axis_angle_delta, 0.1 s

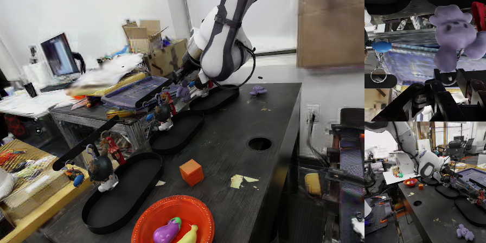R 742 -156 191, 76 -16 -62, 21 98 0, 29. Camera 243 539 449, 54 -70 -46, -84 -50 -22

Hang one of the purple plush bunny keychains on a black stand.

position: 0.8 0.3 -0.5; rotation: 0.04 1.00 0.01 1.3; gripper: 0.0
